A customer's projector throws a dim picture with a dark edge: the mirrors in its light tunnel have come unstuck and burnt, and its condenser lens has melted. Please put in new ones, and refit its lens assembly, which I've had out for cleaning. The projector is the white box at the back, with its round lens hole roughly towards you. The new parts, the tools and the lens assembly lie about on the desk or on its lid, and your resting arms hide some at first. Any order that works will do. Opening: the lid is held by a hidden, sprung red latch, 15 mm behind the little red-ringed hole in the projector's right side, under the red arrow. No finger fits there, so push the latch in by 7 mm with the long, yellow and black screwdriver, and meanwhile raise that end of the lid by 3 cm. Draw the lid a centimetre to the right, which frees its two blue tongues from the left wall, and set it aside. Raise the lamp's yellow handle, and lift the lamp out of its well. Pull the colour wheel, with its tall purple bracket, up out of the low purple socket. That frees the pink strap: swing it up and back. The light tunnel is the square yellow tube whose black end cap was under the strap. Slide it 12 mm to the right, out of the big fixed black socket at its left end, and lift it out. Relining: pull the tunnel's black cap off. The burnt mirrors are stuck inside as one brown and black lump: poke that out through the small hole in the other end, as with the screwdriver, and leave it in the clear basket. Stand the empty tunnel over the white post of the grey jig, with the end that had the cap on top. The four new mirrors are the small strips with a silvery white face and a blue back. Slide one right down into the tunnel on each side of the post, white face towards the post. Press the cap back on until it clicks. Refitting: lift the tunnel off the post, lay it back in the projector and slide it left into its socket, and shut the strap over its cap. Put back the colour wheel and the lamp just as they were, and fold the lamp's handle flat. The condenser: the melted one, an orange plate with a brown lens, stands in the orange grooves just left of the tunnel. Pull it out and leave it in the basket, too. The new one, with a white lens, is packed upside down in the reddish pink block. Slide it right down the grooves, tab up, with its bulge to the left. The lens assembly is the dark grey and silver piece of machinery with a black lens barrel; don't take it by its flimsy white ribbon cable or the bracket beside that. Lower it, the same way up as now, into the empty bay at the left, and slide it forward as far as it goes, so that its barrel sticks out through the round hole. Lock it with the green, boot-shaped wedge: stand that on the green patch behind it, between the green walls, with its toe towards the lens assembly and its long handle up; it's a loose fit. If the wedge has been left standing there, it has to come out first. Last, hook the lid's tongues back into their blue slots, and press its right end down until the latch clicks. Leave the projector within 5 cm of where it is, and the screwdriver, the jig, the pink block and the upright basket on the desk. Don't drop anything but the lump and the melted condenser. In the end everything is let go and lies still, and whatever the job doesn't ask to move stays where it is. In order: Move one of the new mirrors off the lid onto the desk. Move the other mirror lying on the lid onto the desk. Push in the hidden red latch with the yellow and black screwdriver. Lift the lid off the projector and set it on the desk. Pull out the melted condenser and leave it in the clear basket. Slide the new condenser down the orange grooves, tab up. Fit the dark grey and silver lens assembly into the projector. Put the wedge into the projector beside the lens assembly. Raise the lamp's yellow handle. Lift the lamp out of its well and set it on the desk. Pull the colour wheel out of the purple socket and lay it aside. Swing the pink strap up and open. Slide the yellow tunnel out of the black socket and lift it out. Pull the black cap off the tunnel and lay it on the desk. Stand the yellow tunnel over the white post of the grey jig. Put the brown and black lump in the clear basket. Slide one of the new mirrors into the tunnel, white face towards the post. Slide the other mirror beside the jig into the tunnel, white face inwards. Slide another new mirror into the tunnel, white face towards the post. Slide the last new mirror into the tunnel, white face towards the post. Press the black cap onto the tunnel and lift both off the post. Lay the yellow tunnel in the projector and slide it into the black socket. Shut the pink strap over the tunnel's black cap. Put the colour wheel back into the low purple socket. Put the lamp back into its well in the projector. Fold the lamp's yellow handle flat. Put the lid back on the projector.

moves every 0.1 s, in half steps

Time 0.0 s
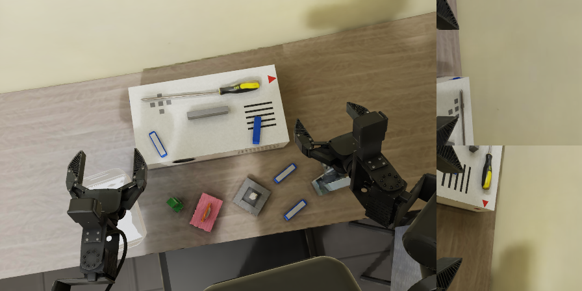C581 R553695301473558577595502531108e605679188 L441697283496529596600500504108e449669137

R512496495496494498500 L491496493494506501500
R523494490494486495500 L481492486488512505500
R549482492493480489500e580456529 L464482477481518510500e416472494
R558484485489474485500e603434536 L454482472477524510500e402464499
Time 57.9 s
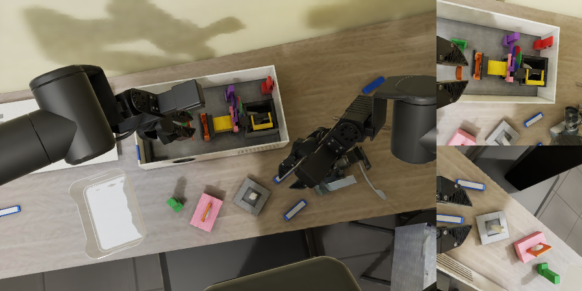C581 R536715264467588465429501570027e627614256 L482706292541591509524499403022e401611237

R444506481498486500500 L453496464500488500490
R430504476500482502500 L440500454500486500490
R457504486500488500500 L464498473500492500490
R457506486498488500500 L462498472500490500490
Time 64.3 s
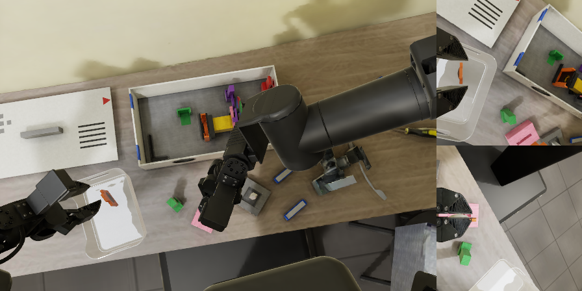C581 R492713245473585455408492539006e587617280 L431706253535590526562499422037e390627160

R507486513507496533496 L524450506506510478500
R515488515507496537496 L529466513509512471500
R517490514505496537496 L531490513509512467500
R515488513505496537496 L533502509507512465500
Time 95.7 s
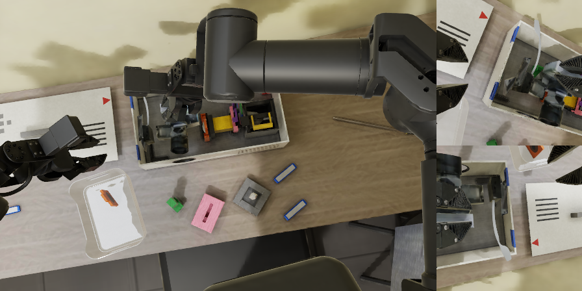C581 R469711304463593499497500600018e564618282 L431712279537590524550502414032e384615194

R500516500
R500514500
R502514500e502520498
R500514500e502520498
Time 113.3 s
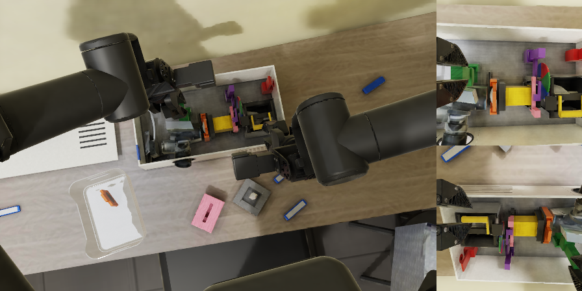C581 R528718292484591538485459590021e602617275 L476723307521598502516499401020e422609255

L500516500
L500516500
L500516500
L498516502
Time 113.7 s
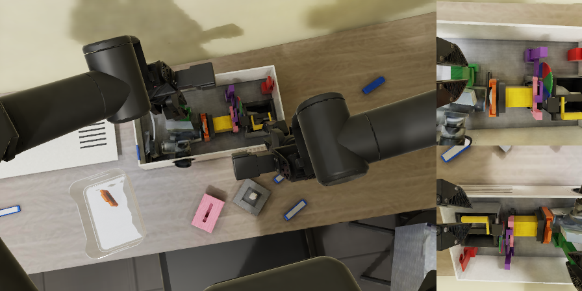C581 R528718292484591538485459590021e602617275 L477726307521598502516499401020e422610255

L498516502
L498516502
L498516502
L498512500
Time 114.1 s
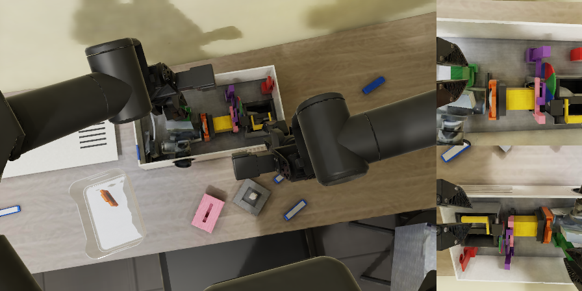C581 R528718292484591538485459590021e602617275 L477729307521598502516499401020e423612256

L498512500
L498512500
L498516500
L498516500
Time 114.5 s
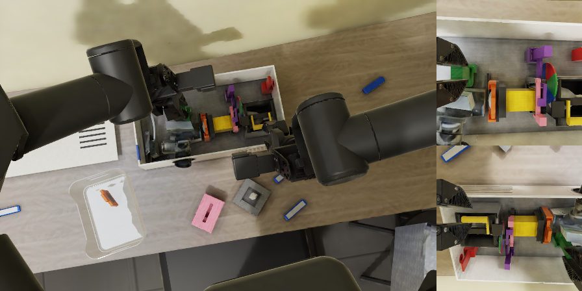C581 R528718292484591538485459590021e602617275 L477731308522598503516499401020e423613256

L500500500
L500500500
hold
hold
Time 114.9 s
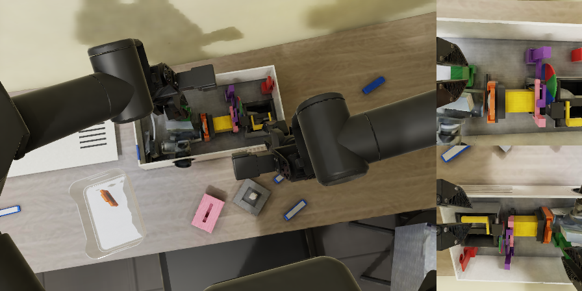C581 R528718292484591538485459590021e602617275 L477731308521598503516499401020e424613256

hold
hold
L498502500500500500514
L498502500500500500507
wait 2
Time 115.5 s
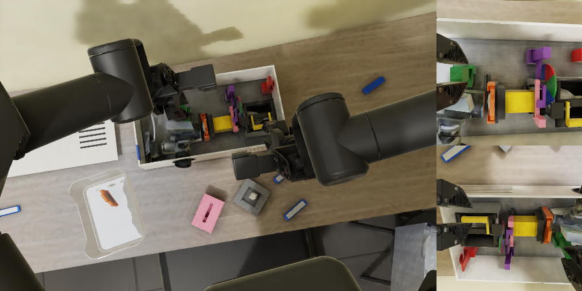C581 R528718292484591538485459590021e602617275 L477731308521598503516499401026e424614256

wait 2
L496488498
L494474497
L490448499
L488428501
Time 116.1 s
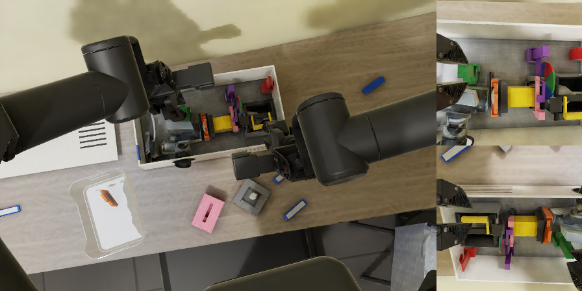C581 R528718292484591538485459590021e602617275 L475724307521598502516498401026e421609254

L474422500
L462426495
L455456492
L461482492
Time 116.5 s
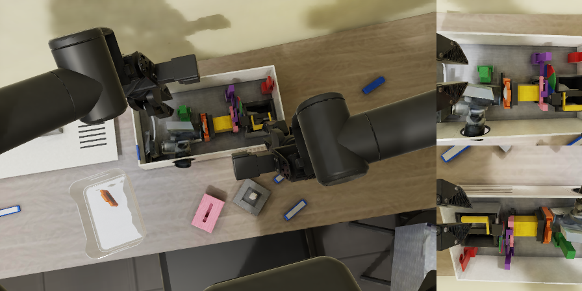C581 R528718292484591538485459590021e602617275 L468713305521598503516499401026e415601249

L467496489
L475494492
L480494496
L484496497
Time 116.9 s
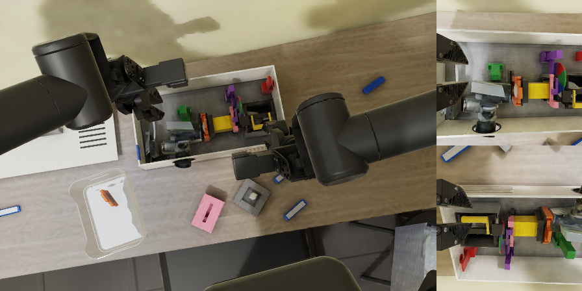C581 R528718292484591538485459590021e602617275 L464713304521598502516499401026e412601246

L484496497
L486496497
L486496497
L488496497
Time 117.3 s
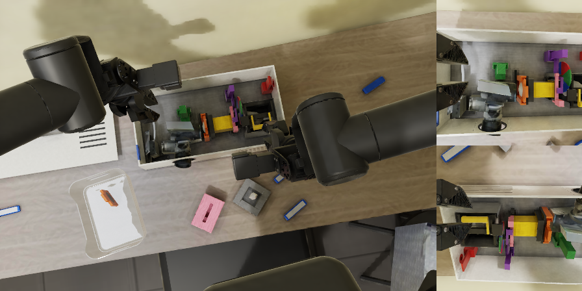C581 R528718292484591538485459590021e602617275 L461713303521598502516499401026e410600245

L492498499
hold
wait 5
R498510504
R495520508500500502500
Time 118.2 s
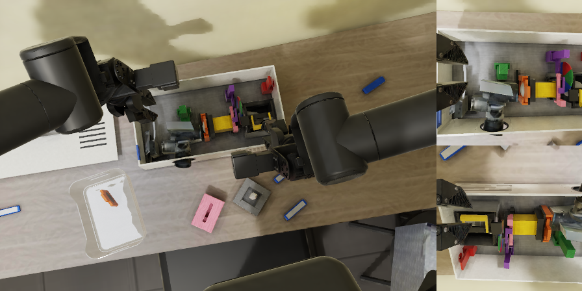C581 R527718293483591539486459590021e602618275 L460713303521598503516499401026e410600244

R495532510
R497536510498500502500
R497532508
R500526504
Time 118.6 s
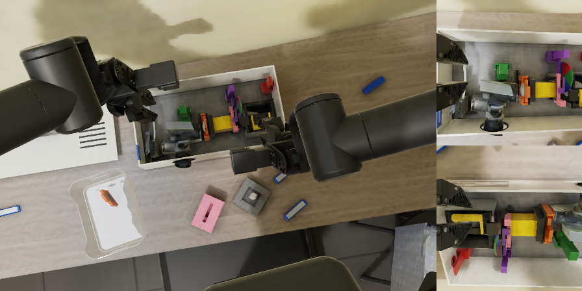C581 R526724296482590539486459590021e601620275 L460713303521598503516499401026e410600244

R498522504
R498518504498500502500
R500516502
R502514502
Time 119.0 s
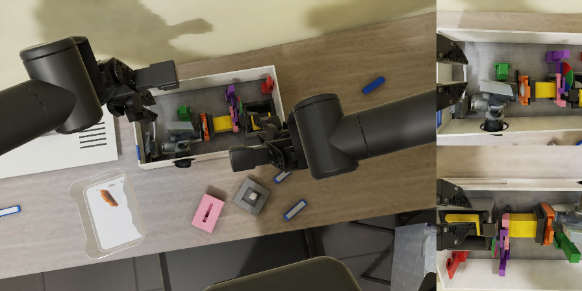C581 R525727297481590538486459590021e600622276 L460713303521598503516499401026e410600244

R500514502
R498514502
R500514502
R500508500500500500488
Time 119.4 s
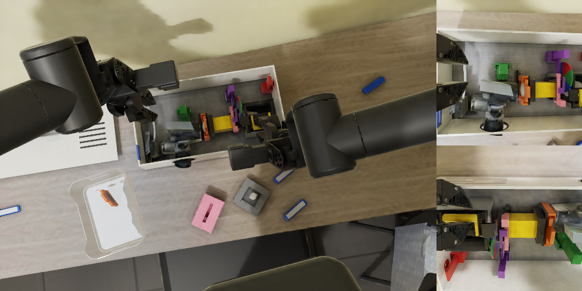C581 R525728297481591538486459590020e600622276 L460713303521598503516499401026e410600244

R500508498500500500488
R502502498500500500490
R504498500
R504498498
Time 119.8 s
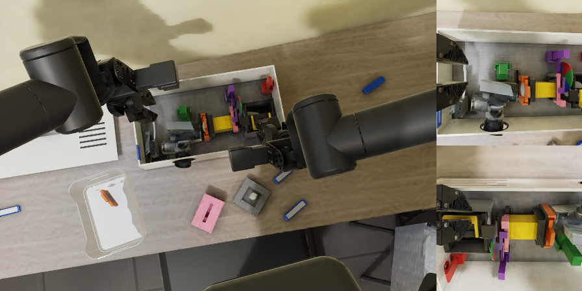C581 R525729297481591538486459590012e600622276 L460713303521598503516499401026e410600244

R504498498
hold
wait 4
R502498500492500497500
R502496500482498496500
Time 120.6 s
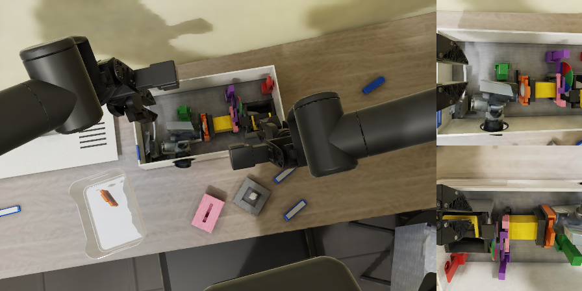C581 R525728297481592534486463592012e600621276 L460713303521598503516499401026e410600244

R502494502472498495500
R502492504466500495500
R502492504465500493500
R502492504463500493500
